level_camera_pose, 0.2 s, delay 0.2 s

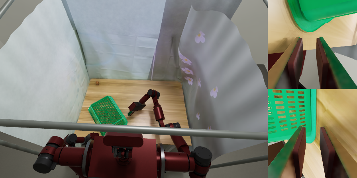R -15 1338 524, -60 70 -38, 59 71 37, 16. L -253 1360 310, 71 67 20, 65 -74 18, 15. Camera 1393, 1 86 51, 100 -2 0
R496835381440570462559571537016 L437840327571567520565426518015

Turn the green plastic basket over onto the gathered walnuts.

R498832381439570462559571538015 L439839324574565516564424513015
